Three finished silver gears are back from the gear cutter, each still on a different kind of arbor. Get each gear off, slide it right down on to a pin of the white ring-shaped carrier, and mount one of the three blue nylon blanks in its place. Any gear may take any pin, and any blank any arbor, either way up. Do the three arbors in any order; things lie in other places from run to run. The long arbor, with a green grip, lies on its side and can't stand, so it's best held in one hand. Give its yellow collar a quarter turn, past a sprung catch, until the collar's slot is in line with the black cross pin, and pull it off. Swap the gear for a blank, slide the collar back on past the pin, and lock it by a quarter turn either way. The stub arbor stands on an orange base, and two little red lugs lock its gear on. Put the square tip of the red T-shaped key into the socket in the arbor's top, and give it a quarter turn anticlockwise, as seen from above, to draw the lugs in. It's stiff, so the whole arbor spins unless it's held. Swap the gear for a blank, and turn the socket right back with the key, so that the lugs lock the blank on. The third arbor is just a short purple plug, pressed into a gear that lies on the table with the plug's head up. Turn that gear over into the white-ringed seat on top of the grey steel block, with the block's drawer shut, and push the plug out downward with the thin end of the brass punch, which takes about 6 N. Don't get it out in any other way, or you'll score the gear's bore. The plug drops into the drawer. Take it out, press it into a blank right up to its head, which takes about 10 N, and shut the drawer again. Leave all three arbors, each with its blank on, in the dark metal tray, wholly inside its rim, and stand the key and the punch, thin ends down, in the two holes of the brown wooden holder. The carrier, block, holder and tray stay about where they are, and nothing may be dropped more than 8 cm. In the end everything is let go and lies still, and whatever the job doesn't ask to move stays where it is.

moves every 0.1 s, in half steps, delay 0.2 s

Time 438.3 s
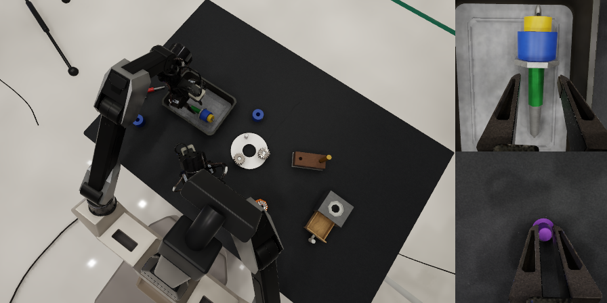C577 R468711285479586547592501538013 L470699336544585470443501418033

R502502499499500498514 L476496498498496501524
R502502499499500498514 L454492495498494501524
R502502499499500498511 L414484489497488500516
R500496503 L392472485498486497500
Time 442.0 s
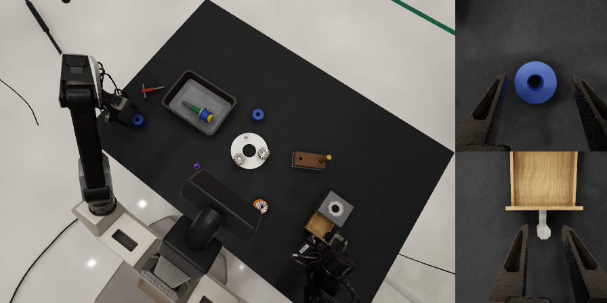C577 R569702221531585542579501439032 L412704327559576474461499408058

R501506502502500499494
R501500502500500500494
R499500498500500500470
R500500500500500500473
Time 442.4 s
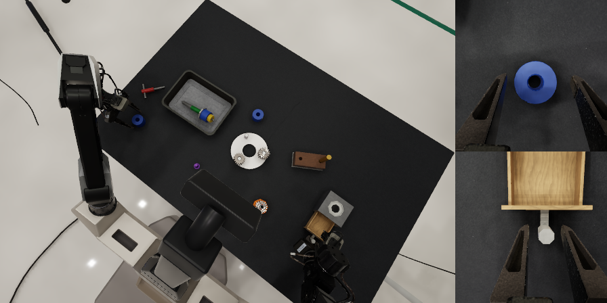C577 R569706220531585542579501439029 L412704327559576474461499408058

R501498502500500500486
R501498502500500500488
R500500500500500500488
R500500500500500500488
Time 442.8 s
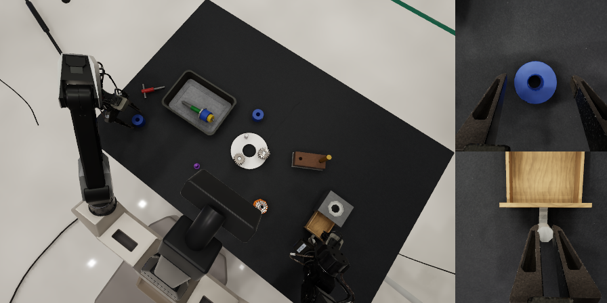C577 R569706220531586541579501439012 L412704327559576474461499408058

R505498506
R508498511
R521496529
R530496540503500498490
R525496534
R523498531
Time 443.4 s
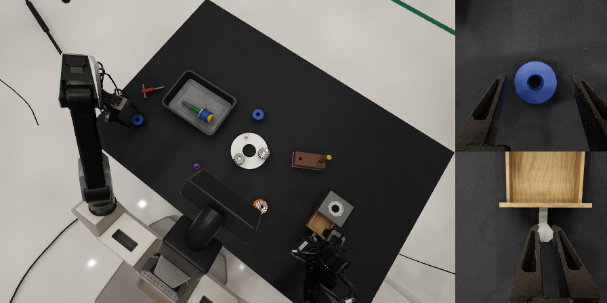C577 R571706223530586540579501439013 L412704327559576474461499408058

R524498532
R525496534
R518496524
R515496521
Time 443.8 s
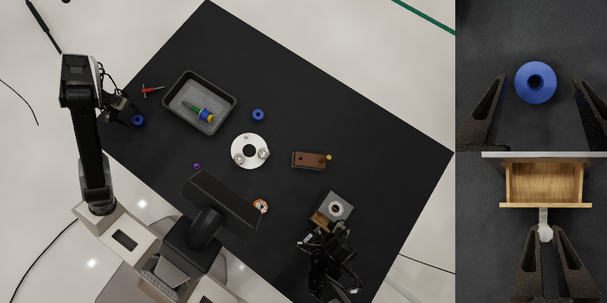C577 R575706228531586541579501439013 L412704327559576474461499408058

R514498519
R514496519
R513498518
R511498519500500500490
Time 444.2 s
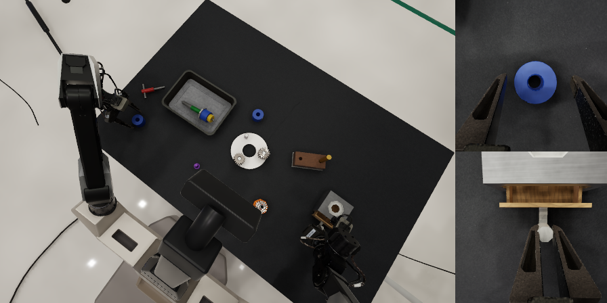C577 R577706231531586541579501439013 L412704327559576474461499408058

R511498519
R511498514
R506498508
R506496508
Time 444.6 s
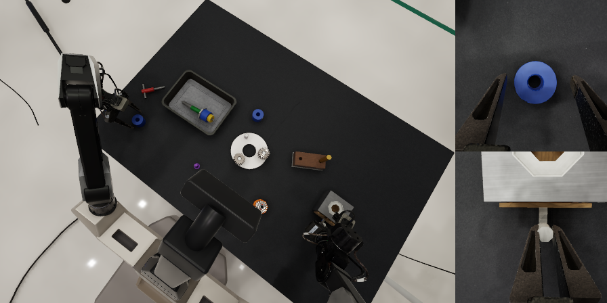C577 R579706233531586540579500439013 L412704327559576474461499408058

R506496508
R506498508
R506498508
R506498508
